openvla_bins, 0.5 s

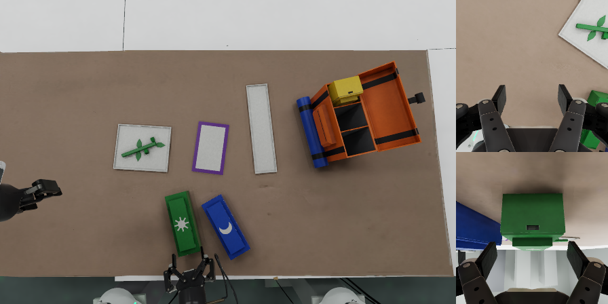R -125 308 774, -20 -71 68, -97 25 -3, 87. L -442 112 602, 1 12 99, 88 -48 5, 64. Camera 870, -1 -12 -99

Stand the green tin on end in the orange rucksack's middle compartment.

128 127 134 127 127 127 254 128 128 128 128 128 128 187
